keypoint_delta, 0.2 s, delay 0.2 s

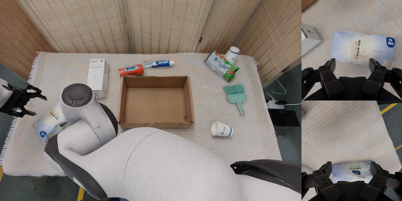R -285 658 171, -33 94 1, -58 -20 -79, 76. L -495 665 267, 31 95 3, -51 19 -84, 68. Camera 852, 0 92 40, 100 0 0

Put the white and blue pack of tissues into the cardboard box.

R440523510499500503482491507 L466519521506499493519493494
